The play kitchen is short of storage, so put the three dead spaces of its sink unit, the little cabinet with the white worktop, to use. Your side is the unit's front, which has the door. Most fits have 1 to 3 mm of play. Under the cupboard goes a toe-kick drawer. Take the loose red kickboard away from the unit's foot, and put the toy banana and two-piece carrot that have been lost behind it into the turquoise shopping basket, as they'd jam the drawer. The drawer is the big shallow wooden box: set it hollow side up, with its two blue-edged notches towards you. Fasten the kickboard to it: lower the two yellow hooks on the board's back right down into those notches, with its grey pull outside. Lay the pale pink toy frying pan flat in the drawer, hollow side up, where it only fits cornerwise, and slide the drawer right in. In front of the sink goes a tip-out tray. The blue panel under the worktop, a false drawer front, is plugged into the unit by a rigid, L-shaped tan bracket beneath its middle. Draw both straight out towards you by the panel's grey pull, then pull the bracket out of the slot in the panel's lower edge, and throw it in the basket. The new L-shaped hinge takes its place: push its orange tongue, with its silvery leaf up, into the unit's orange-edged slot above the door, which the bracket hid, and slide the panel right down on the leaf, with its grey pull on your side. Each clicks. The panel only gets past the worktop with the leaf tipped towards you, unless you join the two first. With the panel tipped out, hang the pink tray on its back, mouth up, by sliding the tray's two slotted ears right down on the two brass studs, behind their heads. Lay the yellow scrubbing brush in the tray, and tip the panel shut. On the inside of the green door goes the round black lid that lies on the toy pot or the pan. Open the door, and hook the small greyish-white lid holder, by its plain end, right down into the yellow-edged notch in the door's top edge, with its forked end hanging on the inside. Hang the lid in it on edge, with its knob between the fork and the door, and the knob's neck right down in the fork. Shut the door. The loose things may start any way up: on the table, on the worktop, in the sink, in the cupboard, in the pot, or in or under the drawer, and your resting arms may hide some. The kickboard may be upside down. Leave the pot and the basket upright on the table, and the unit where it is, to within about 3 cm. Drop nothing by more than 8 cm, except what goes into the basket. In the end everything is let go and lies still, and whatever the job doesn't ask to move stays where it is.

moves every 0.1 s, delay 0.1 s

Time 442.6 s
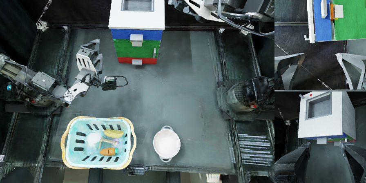C570 R528589347460561568585553502049 L466627340535521591506402520063

L502502495
L501502497
L502502496
L502502497
L502502497
L502502497
L502502497
L501502497
L502502497
L502502497
L502502497
L502502497
L501502497
L502502497
L502502497
L502502497
L502502497
L502502497
L501502497
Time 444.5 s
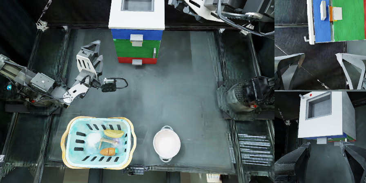C570 R528589347460561568585553502049 L467627339536521591507402520063

L501501498
hold
hold
hold
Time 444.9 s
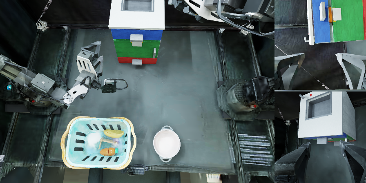C570 R528589347460561568585553502049 L467627339537521591507402520063

hold
hold
hold
hold
